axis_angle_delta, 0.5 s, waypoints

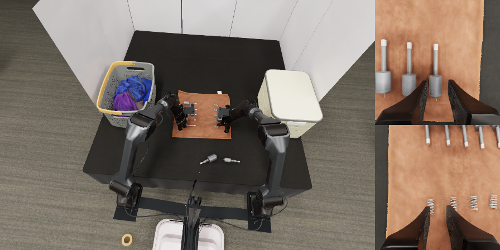R 432 -118 50, 13 49 -86, 99 -6 12, 22. L 418 79 37, 0 -29 -96, -100 -6 1, 28. Camera -198 22 1031, 52 3 -85, 7 -100 0

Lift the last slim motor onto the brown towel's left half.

right position: 10.8 -5.1 5.2; rotation: -0.52 -0.85 0.07 24.7; gripper: 3.0
left position: -10.4 -13.0 3.8; rotation: 0.11 0.18 -0.98 4.7; gripper: 3.6
